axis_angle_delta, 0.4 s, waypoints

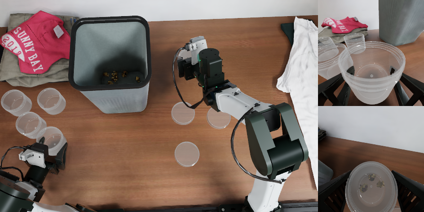R 523 -91 110, 84 25 -48, 28 -96 0, 83. L 249 381 40, 93 -28 -25, -29 -96 -1, 79. Camera 26 37 922, 36 -1 -93, -4 -100 0

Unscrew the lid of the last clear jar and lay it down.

right position: -9.0 0.4 6.0; rotation: 0.29 -0.78 -0.55 3.0; gripper: 4.2
left position: -0.4 -0.6 -1.8; rotation: -0.21 0.90 0.38 1.2; gripper: 9.5
